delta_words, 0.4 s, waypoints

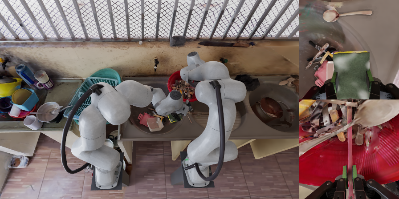R 424 1108 783, 34 93 -16, 42 0 91, 12. L 213 1122 516, 15 99 5, 31 0 -95, 55. Camera 1217, 1 86 51, 100 -2 0

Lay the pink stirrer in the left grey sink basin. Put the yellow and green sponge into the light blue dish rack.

R left 10 up 35 away 4 tipnear 7 tipright 14 close 12 L left 54 up 29 away 8 cw 1 close 40
